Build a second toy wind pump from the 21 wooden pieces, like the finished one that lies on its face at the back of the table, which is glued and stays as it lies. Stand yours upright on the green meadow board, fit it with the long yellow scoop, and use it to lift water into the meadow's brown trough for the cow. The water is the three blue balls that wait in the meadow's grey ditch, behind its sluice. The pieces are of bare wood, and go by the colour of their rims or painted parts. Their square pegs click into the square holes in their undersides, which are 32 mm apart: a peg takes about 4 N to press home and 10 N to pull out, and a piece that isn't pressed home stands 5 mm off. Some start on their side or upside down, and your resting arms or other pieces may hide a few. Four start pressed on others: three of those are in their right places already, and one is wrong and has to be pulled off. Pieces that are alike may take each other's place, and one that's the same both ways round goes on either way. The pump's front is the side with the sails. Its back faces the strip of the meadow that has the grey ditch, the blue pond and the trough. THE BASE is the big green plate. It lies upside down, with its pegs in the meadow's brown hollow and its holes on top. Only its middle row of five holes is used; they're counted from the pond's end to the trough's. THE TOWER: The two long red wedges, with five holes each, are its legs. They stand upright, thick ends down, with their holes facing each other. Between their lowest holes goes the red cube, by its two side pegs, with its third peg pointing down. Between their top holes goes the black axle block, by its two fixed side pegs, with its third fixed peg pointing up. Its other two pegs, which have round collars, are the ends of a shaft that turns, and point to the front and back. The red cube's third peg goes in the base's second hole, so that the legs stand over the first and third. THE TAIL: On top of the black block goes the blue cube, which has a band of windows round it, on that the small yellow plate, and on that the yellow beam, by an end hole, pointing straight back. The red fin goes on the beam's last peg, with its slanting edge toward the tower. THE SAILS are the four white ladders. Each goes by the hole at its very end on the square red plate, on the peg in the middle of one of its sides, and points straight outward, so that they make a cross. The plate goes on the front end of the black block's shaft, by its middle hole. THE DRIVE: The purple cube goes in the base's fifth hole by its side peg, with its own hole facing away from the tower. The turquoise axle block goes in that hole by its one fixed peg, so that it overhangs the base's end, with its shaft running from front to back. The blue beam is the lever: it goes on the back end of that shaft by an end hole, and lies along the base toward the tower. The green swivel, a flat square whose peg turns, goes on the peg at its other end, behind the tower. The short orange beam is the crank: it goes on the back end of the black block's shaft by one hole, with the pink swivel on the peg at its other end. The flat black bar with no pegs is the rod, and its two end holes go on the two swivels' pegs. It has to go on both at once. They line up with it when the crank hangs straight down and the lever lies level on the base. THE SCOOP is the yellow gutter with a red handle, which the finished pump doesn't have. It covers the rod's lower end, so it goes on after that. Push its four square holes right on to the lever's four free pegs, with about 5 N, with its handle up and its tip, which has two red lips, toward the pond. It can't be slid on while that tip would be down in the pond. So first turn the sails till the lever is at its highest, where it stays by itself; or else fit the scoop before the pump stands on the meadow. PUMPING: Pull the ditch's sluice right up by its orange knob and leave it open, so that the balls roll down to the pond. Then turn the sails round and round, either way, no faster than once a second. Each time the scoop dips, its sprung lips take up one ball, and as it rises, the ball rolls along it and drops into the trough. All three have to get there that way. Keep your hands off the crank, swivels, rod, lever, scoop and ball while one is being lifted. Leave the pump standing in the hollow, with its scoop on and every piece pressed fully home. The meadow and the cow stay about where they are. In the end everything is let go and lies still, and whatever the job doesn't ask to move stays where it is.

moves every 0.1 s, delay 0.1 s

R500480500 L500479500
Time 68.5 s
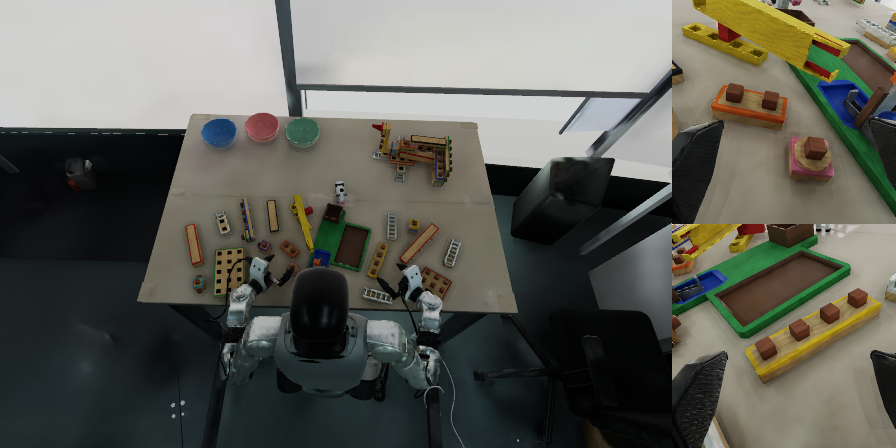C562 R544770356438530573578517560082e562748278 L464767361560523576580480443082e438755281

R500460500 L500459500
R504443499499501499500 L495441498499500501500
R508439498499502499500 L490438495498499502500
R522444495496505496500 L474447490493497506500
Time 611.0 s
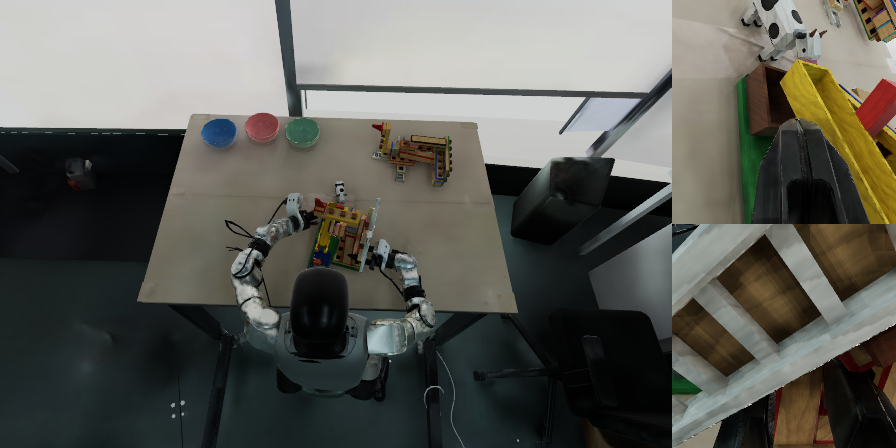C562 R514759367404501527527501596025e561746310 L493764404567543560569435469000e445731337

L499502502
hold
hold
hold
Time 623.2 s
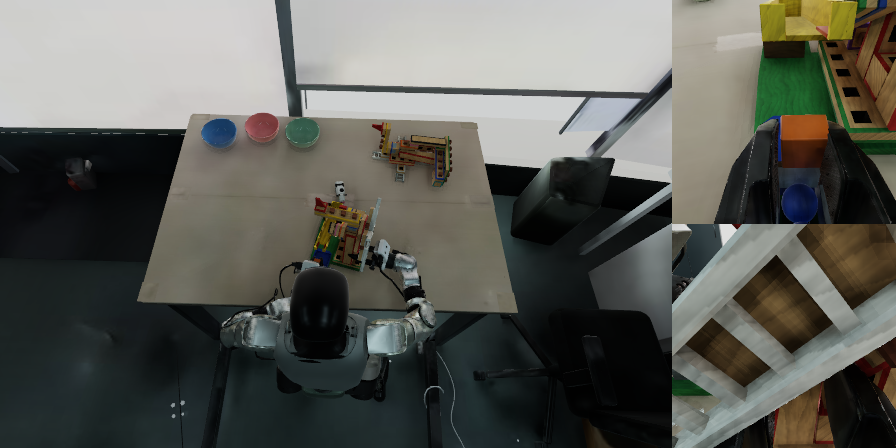C562 R514758367404500527527501596025e561746310 L492765364526526593596500473020e437754304

L500491499
L500491499
L500490499
L500500500
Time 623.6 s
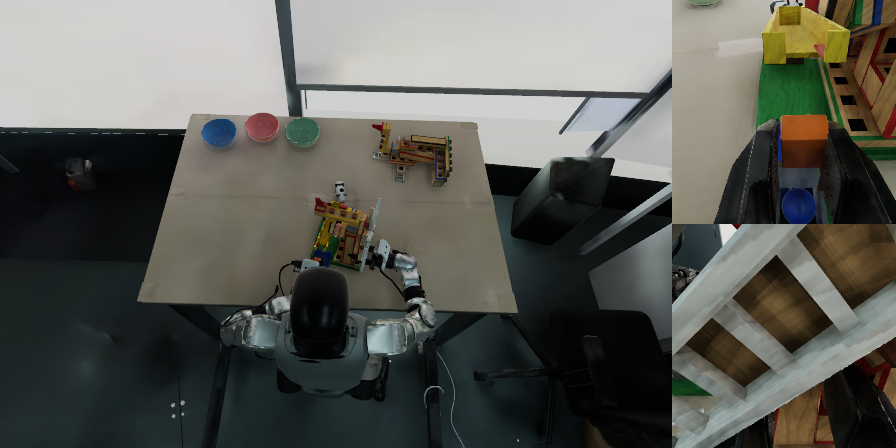C562 R514758367404500527527501596025e561746310 L492762364526526593596500473020e436754305

L500500500
hold
L499500499
hold
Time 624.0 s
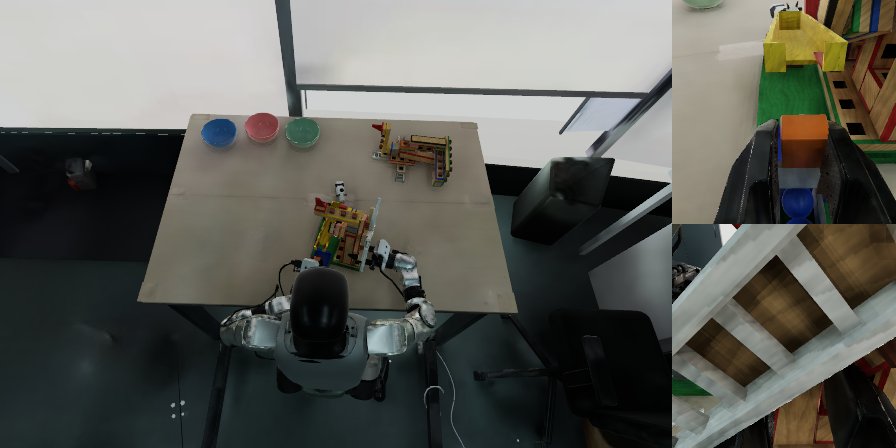C562 R514758367404500527527501596025e561746310 L492761364526525593596500473020e436754305

L500497499
L500500500
L500500500
hold
hold
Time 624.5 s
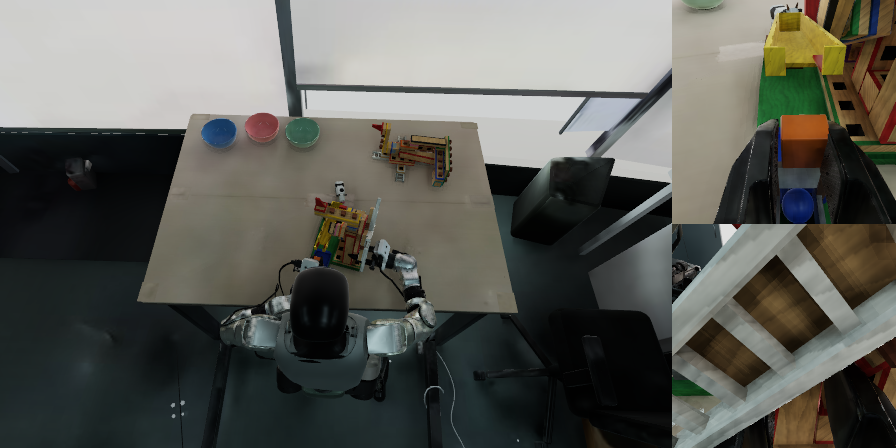C562 R514758367404500527527501596025e561746310 L492761364526525593596500473020e436754305

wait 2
L500500500
L500499500
L500497500
L500496500
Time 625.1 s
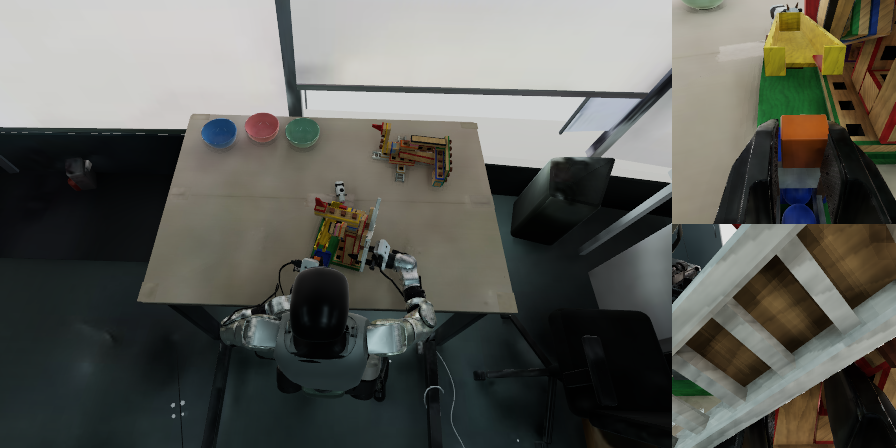C562 R514758367404500527527501596025e561746310 L492761364526526593596500473020e436754305

L500495500
L500495500
L500495500
L500495500
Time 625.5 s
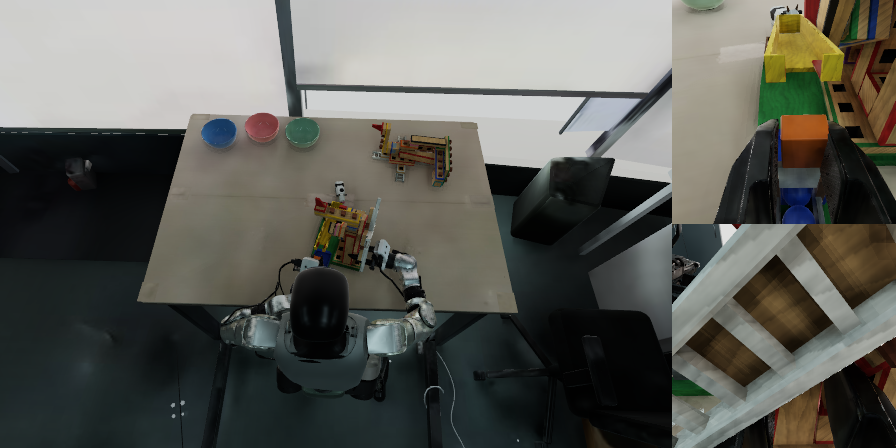C562 R514758367404500527527501596025e561746310 L492760364526526593596500473020e436754306

L500496500
L500497500
L500498500
L500498500
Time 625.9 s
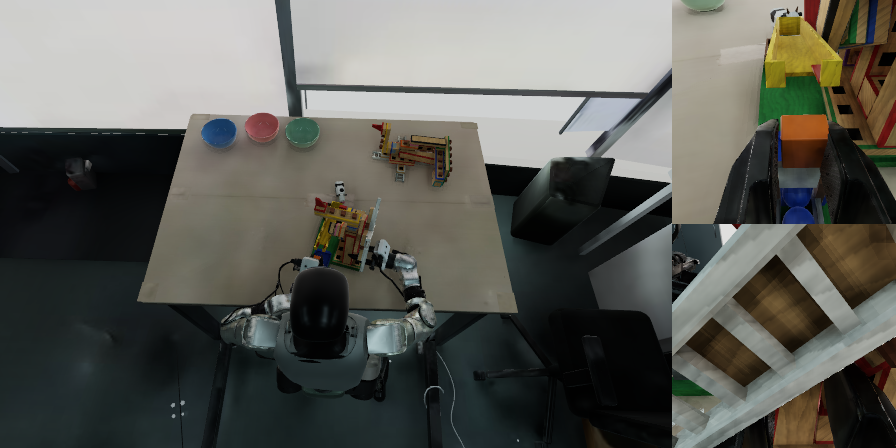C562 R514758367404500527527501596025e561746310 L492759364526526593596500473020e436754306

hold
hold
R500500500500500500514 L500499500501500499523
R500500500500500500514 L500499500501500499523
R500501500500500499511 L500499500501500499518
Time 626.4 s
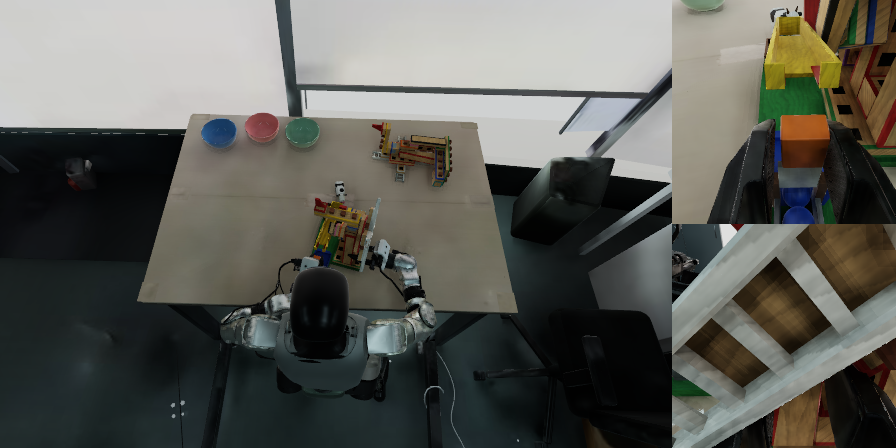C562 R513758366403499526526500597034e561746310 L491759363526526593596500473039e436754306

R503503502
R502503501
R502503500
R501503500
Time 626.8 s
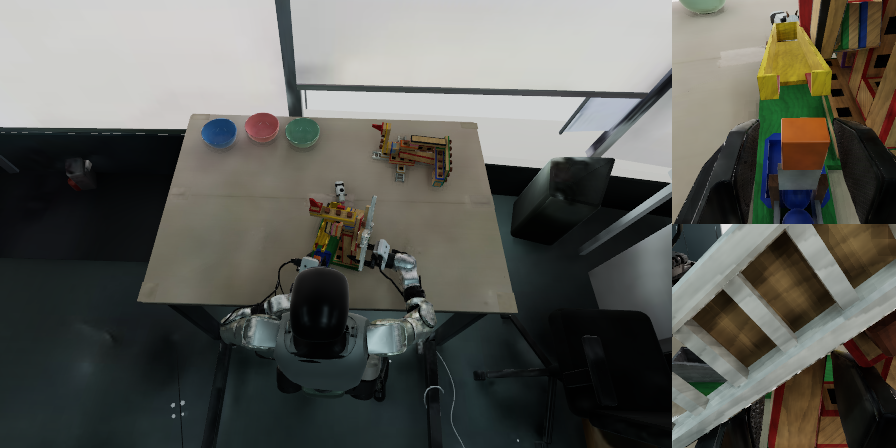C562 R514758367404499527527500596036e561746310 L492759363527525593596500473041e436753306

R506503498 L497499491499500501500
R511503496499500500500 L495498481
R516502495 L496482481500503502500
R519502494 L498467488502506502500
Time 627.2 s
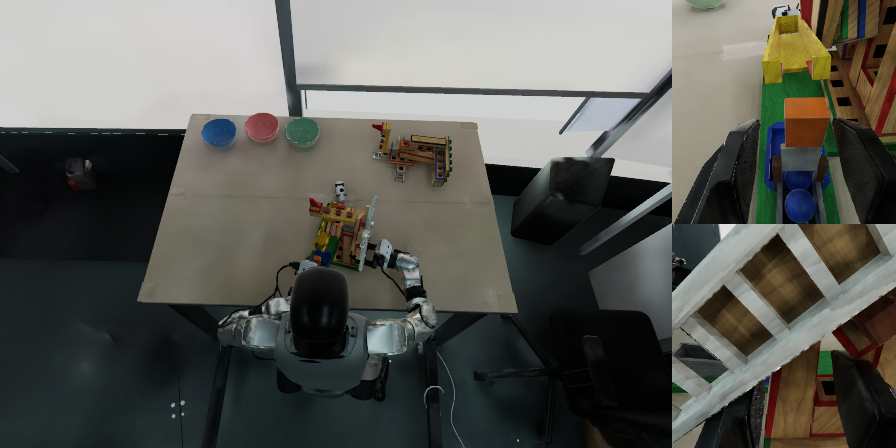C562 R517758366404500528528500596036e562745309 L490757359526526593596502472041e434752306

R516502495 L500469494501506501500
R515502495 L501470501500507502500
R515502495 L502468509500508503500e491474534
R516503495 L502467512500509504500e490468535
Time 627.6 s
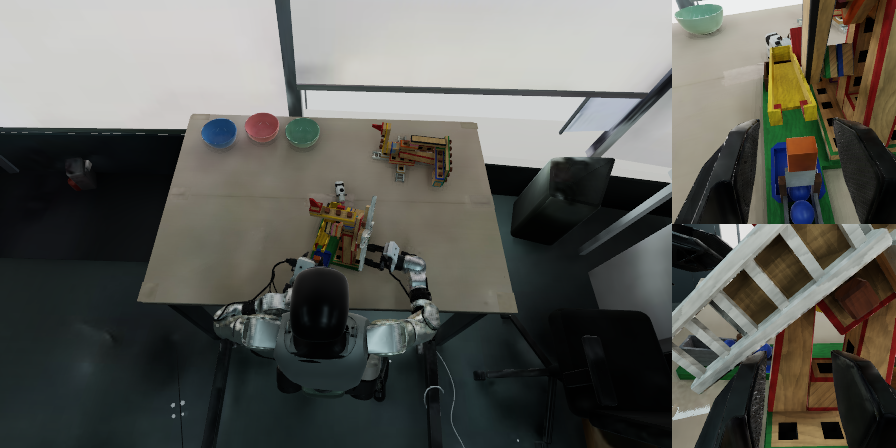C562 R522758365404500527527500596036e564745308 L490744360534522591593506464041e431746312

R510502498499504500489 L501473517497511504500
R506500501499509500489 L499476523496514504500
R502499501499508501493 L496482521497510503500
R500498502499510501484 L491492524496512502500
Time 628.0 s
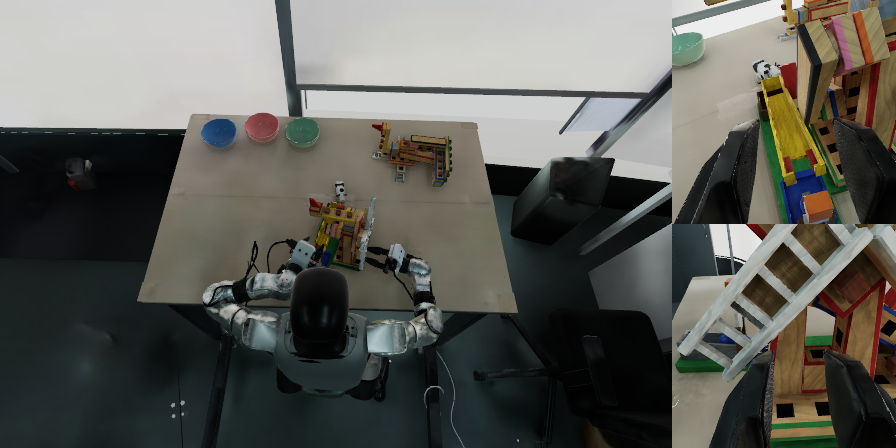C562 R525758365406500534534500594027e565744305 L490735366545526585586511451041e426734319

R500497504499514501484 L487500529496515502500
R500497504499515500479 L474506534496516502500
R499496504499515500486 L470508531495516499500
R499499503499510500500 L476504522498510499500
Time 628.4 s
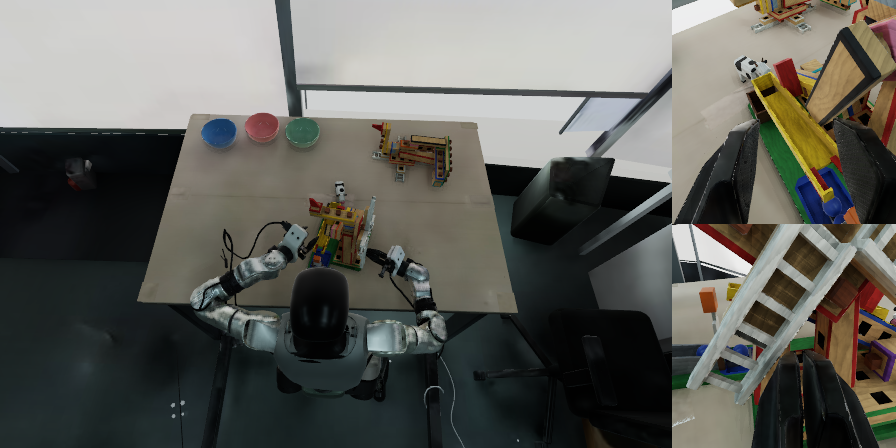C562 R525756367414499550550501586000e567744300 L485740374562535570573507432041e422729316

R499500501499507500500 L481509516500506498500
R500500501500506500500 L483519511500505497500
R500501499499505499500 L482524510499505497500
R500502499499503499500 L487514509500503498500
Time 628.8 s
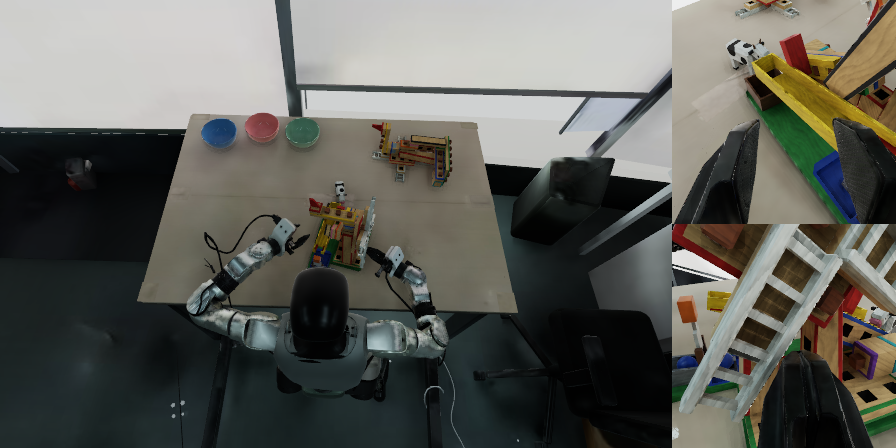C562 R525755368418499558558501582000e567744297 L480748378569536563567502426041e421730313

R500502498 L490510508501502498500
R500503498 L491511506501501498500
R500504497 L490512506501501498500
R500504497 L491508506501501499500
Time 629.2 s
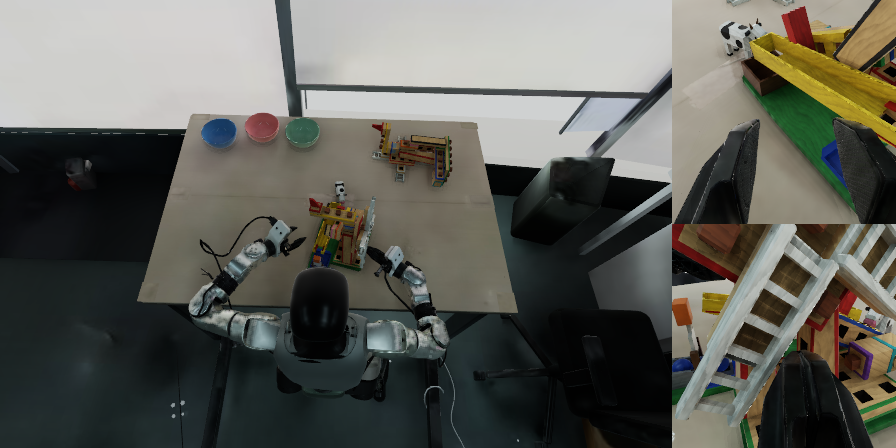C562 R525755368419499559559501581000e568744297 L478753379572536560564500423041e422732312

R500503498 L492505506
L493503506501500499500
L493503505
L493503505500500498500
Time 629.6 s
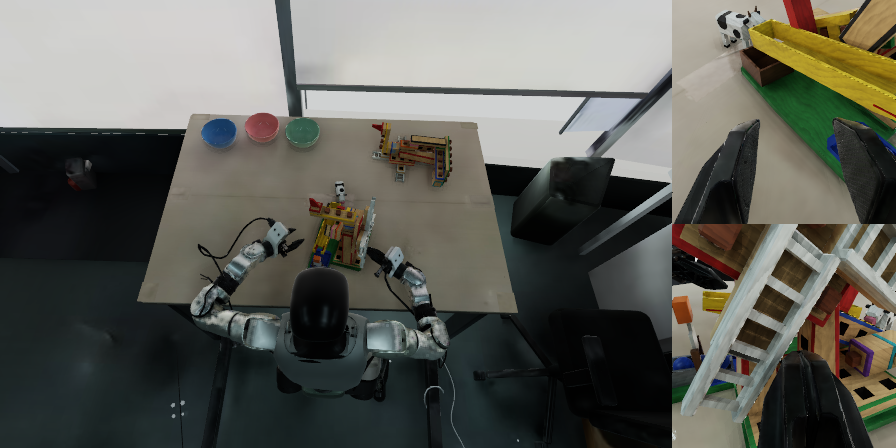C562 R526755368419500559559501581000e568744296 L476757379573536558562500422041e422734312

L493503505
L494501506
L495497505
L496496504
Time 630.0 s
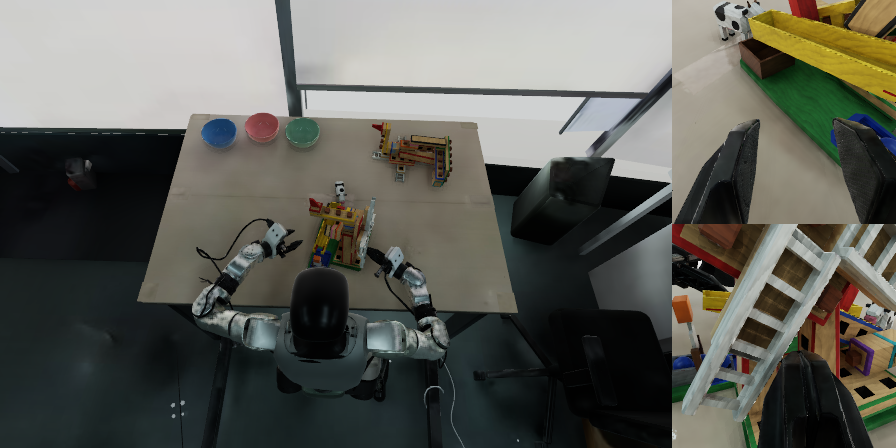C562 R526756368419500559559501581000e568744296 L475759380574536557562498421041e423735312

L497495504
L497494505
L497494505
L497494504
L497496503
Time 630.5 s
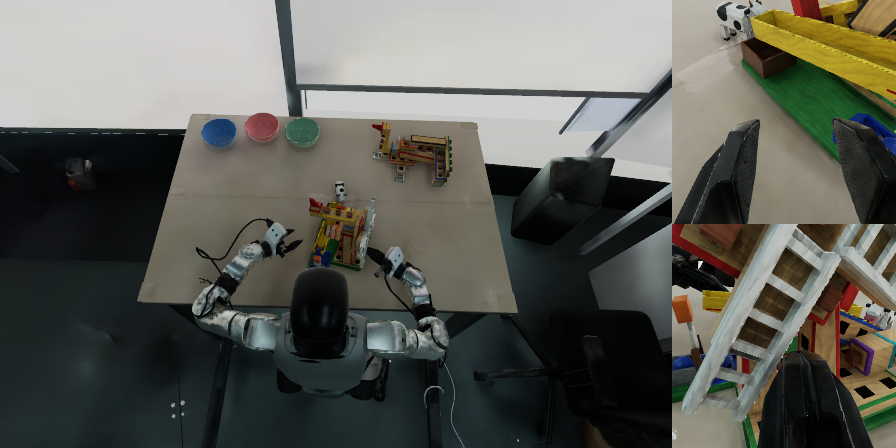C562 R526756368419500559559501581000e568744296 L475759380574535558562499422041e423735312

L498497502
L499498501
hold
hold
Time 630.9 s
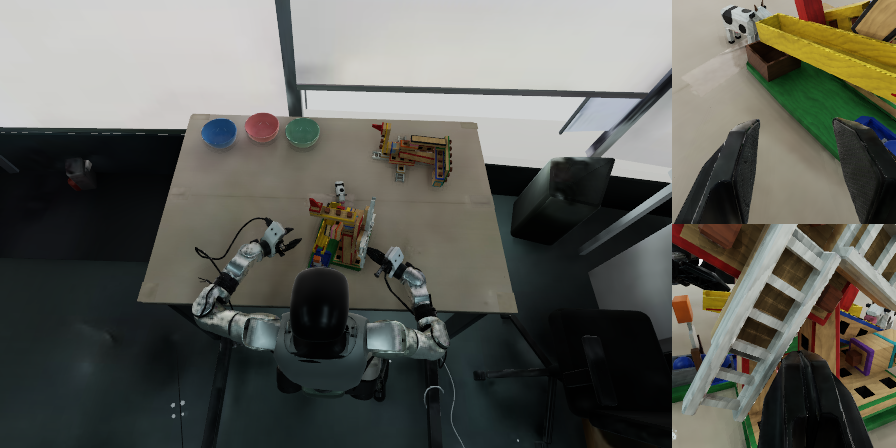C562 R526756368419500559559502581000e568744296 L475758381573535559563499422041e423735312

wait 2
R501500500
R502500499
R503500499
R504500499
R505499500
R505499500
R504499500
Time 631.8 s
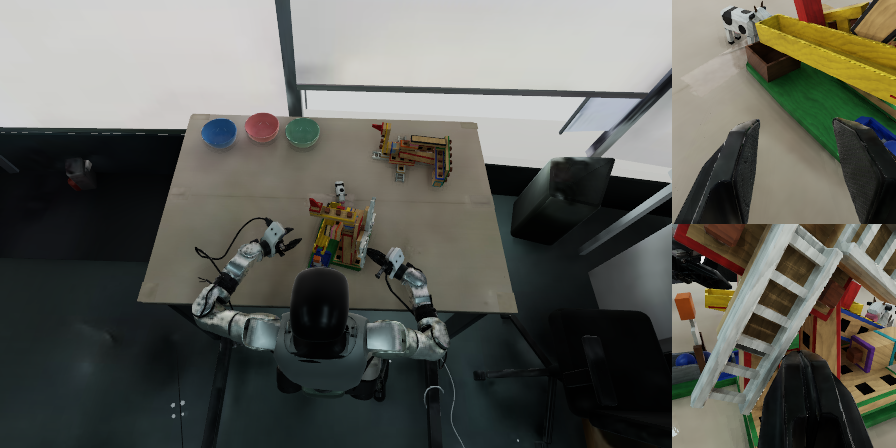C562 R526756367419500559559501581000e568744296 L475758381573535558563499422041e423735312

R503499500
R503499501
R502499501
R502499501
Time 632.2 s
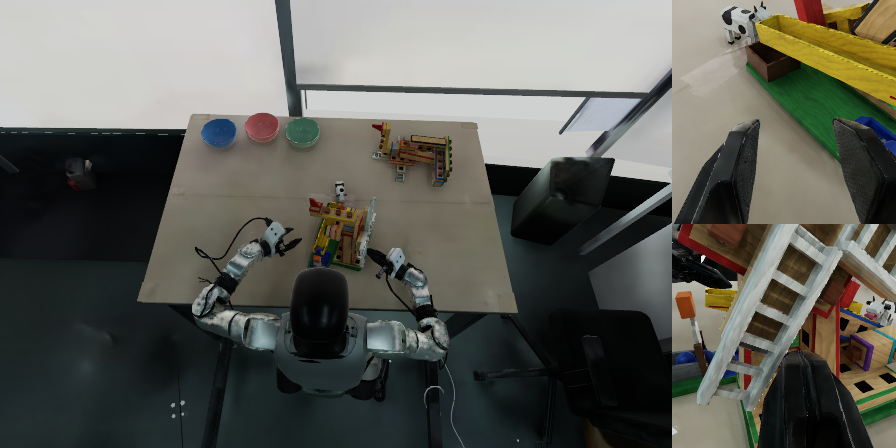C562 R527756367419500559559501581000e568744296 L475758381573535558563499422041e423735312

R502498501
hold
hold
hold
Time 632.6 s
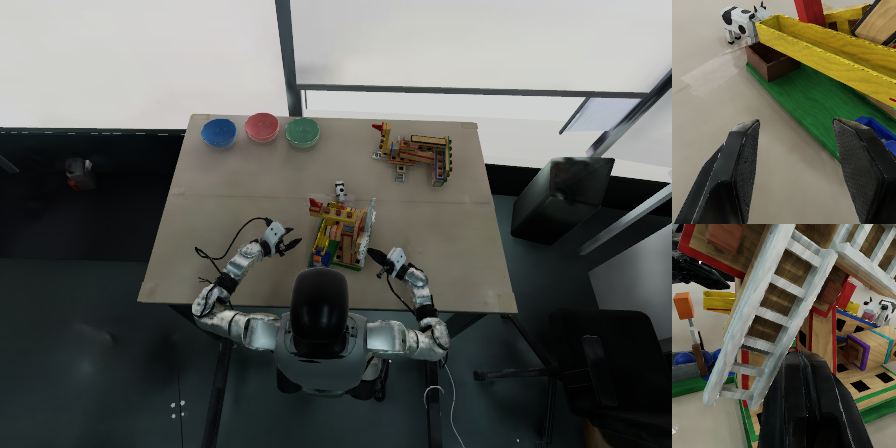C562 R527756367419500559559501581000e568744296 L475758381573535558563499422041e423734312

hold
L510490495500496499500
L521480490501491498500
L531478483501487498500
L534483480501485497500
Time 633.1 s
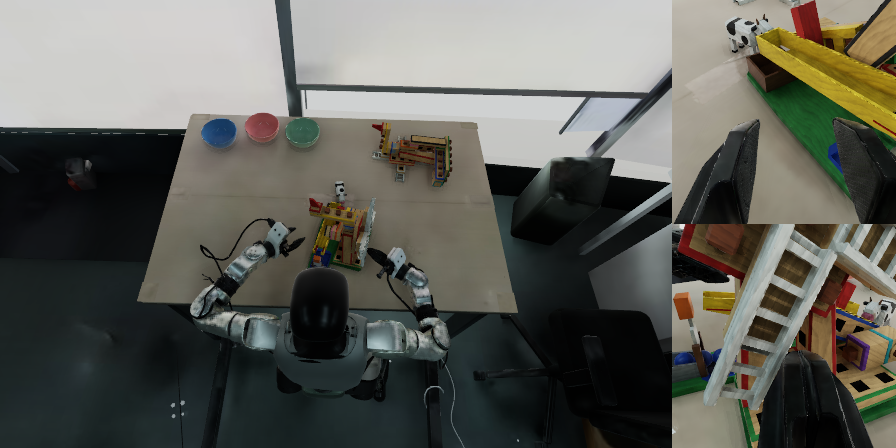C562 R527756367419500559559501581000e568744296 L480752378568533566570500428041e423735311

L529489483500488498500
L529494483500487498500
L531498482500485498500
L528500482500488499500
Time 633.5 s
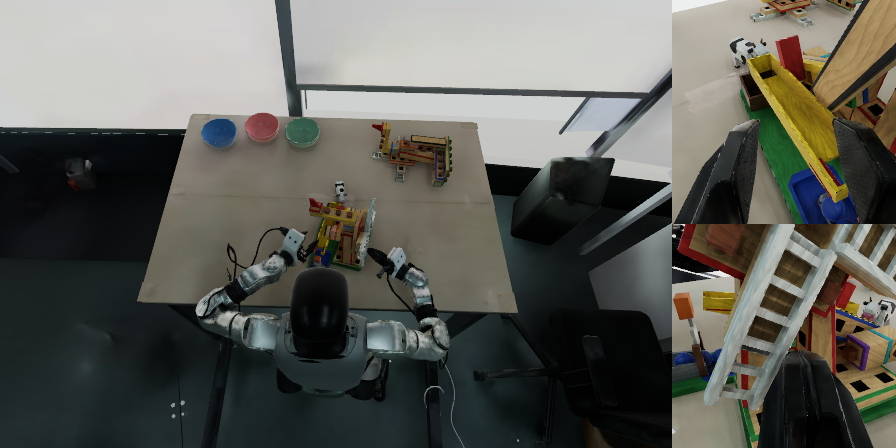C562 R527756367419500559559501581000e568744296 L491748373556528578582497442041e427740313

L527503481500488500500
L529505480500486500500
L528505482500489499500
L524508484501488501500
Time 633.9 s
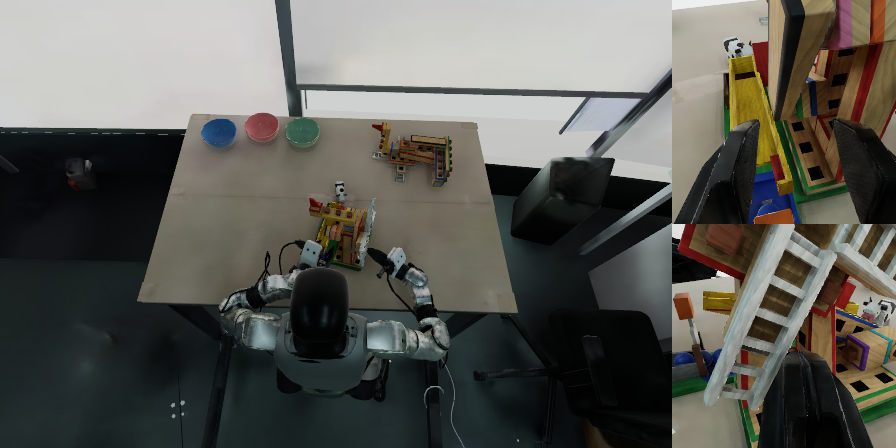C562 R527756367419500559559501581000e568744296 L501747366545527585589494455041e439750317

L523512485501487501500
L525513484502489500500
L515512489501491502500
L512512493501495501500
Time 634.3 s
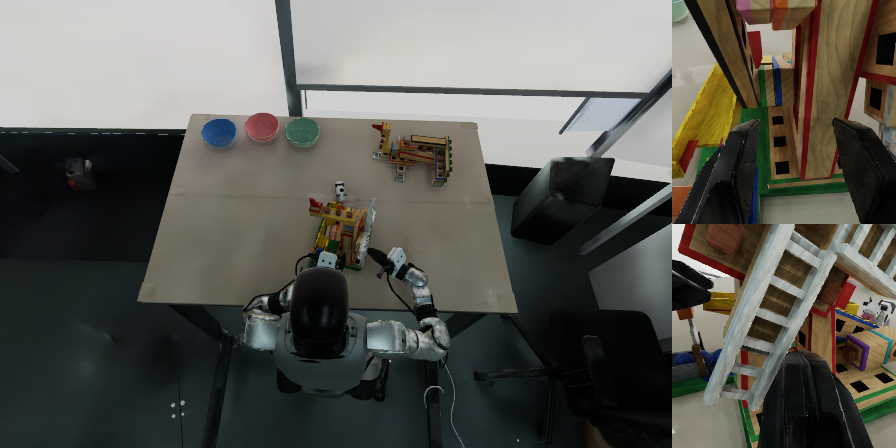C562 R527756367419500559559501581000e568744296 L507751362532526591595495469041e451756316

L511513497501497501500
L511513498
L511510498501499500500
L510509497e511507489
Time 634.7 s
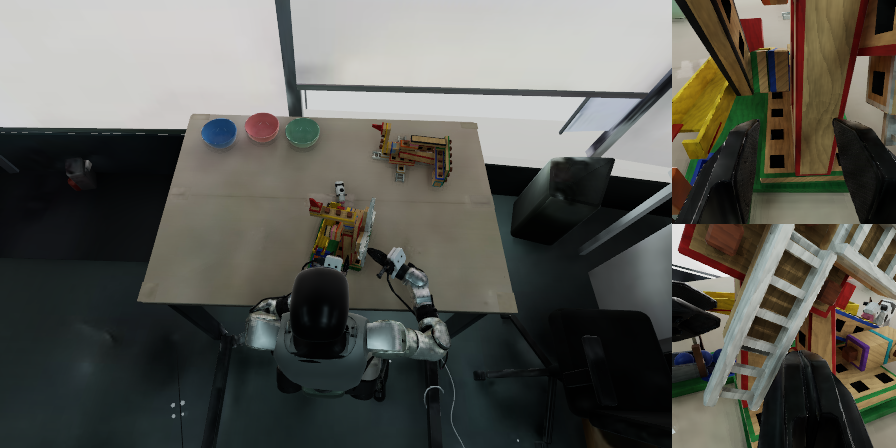C562 R527756367419500559559501581000e568744296 L509754363527525593596496473041e454758314

L510509497500500499500e511507488
L509507498501499499500
L508506499
L509505497
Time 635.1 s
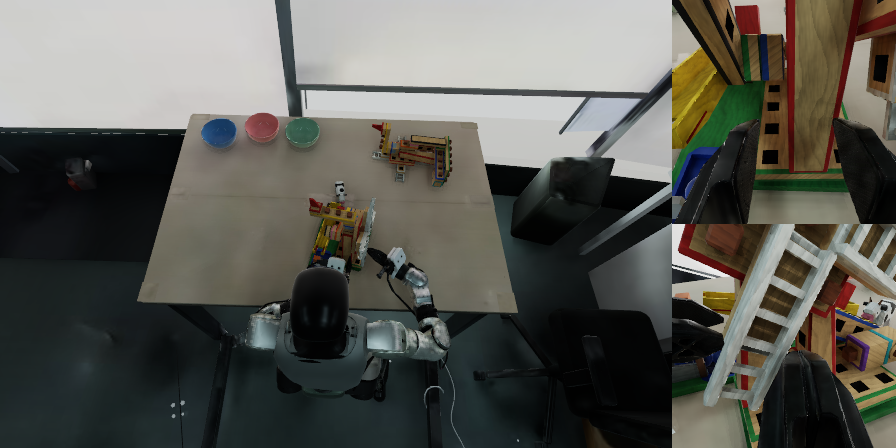C562 R527756367419500559559501581000e568744296 L511757363524525594597495476041e456759312

L508503495
L507501494
L507500494
L507500494
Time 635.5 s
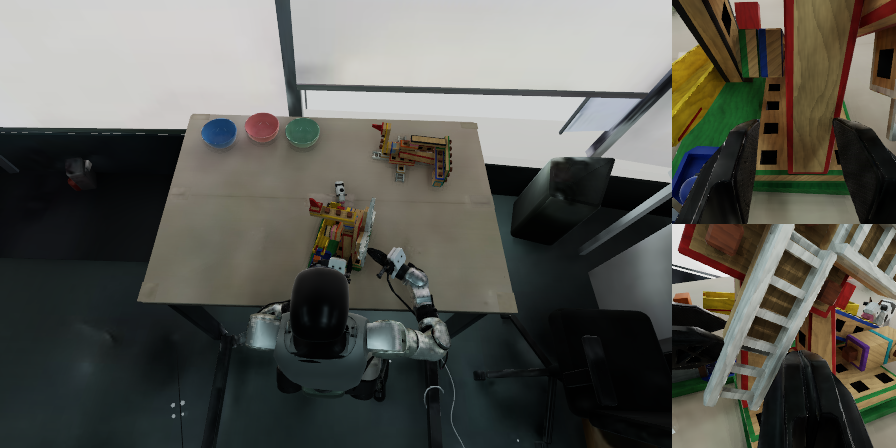C562 R527756367419500559559501581000e568744296 L511758363524525594597496476041e457760311

L507500495
L504500496
L503500497
L502499498
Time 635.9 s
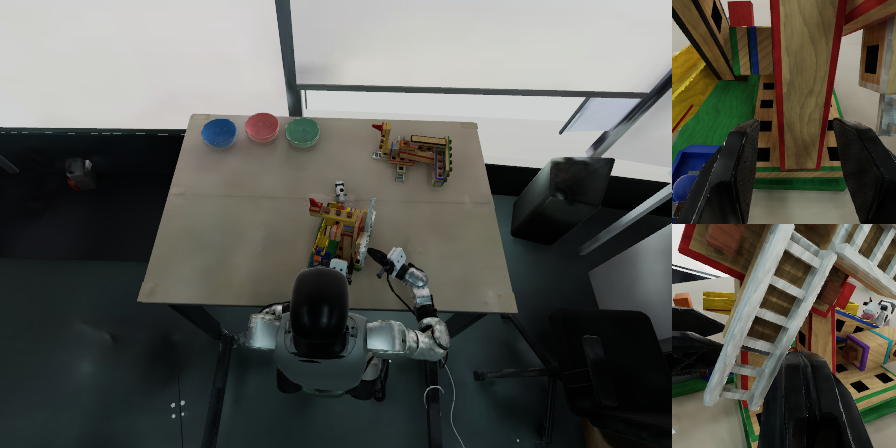C562 R527756367419500559559501581000e568744296 L512759362526525593597495475041e457760311

hold
hold
hold
R499501501 L503507505
R498501502 L505514511499500499500
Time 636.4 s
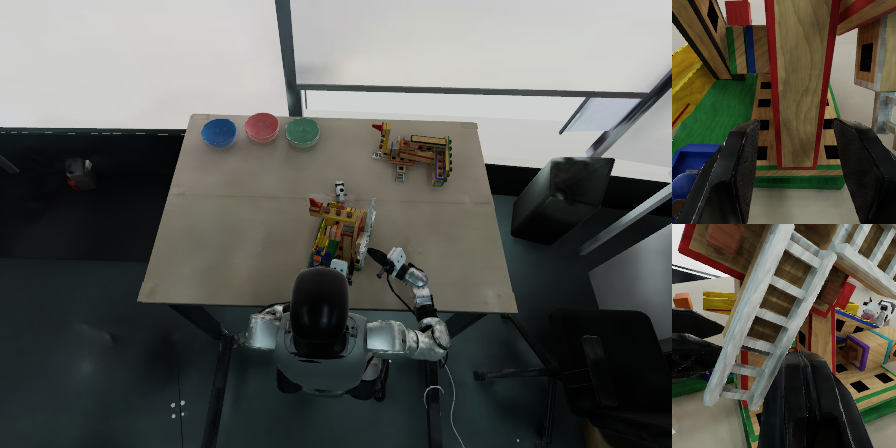C562 R527755367419500559559501581000e568744296 L513759362526525593596495474041e458760311

R497501503 L505518514
R496503502 L504516514
R495504502500499500500 L501512513
R495504502 L500509511
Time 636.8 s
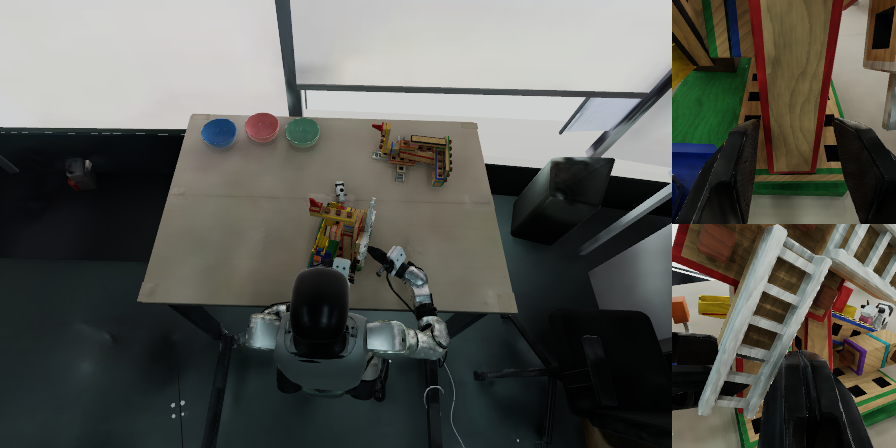C562 R527755369420499560560501580000e568744297 L515765366527526593596494474041e459760311

R496503500 L500505507
R497502499 L499501505
R498502498 L499500503500499500460
R498502498 L499499503500499500460
